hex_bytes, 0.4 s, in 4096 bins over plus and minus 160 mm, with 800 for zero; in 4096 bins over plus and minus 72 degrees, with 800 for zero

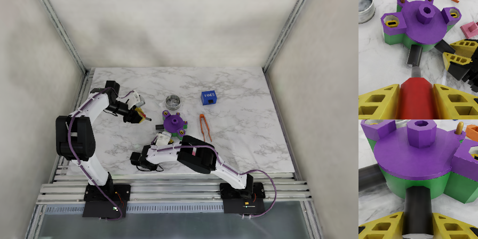R -51 917 419, 33 43 84, 93 0 -36, 26. L -170 816 496, 74 67 4, 28 -26 -92, 30. Camera 943, 1 86 51, 100 -1 0

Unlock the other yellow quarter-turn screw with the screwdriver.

800800800800800800FFF78585B7C68168758A0FFF
